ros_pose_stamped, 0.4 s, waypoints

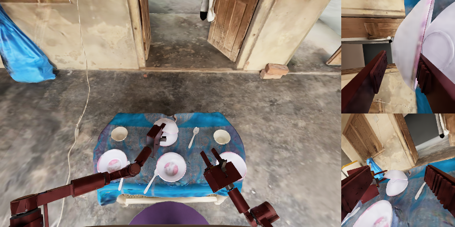R 426 -186 180, 91 42 4, 40 -80 -44, 69. L 609 37 111, 89 -39 -24, -21 12 -97, 33. Base. Camera 105 -1 904, 61 -1 -79, 0 -100 1
right_pose: {position: {x: 0.4257, y: -0.1863, z: 0.1798}, orientation: {x: -0.691, y: 0.007, z: -0.651, w: 0.312}}
right_gripper: {position: 0.0688}
left_pose: {position: {x: 0.6092, y: 0.0366, z: 0.1114}, orientation: {x: -0.423, y: 0.665, z: -0.513, w: 0.341}}
left_gripper: {position: 0.0332}
base: {forward: 0.0000, left: 0.0000, turn_left: 0.000}

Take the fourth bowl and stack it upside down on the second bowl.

right_pose: {position: {x: 0.4258, y: -0.1863, z: 0.1794}, orientation: {x: -0.697, y: 0.009, z: -0.646, w: 0.311}}
right_gripper: {position: 0.0687}
left_pose: {position: {x: 0.5988, y: 0.0367, z: 0.1060}, orientation: {x: -0.463, y: 0.729, z: -0.422, w: 0.277}}
left_gripper: {position: 0.0740}
base: {forward: 0.0000, left: 0.0001, turn_left: -0.001}
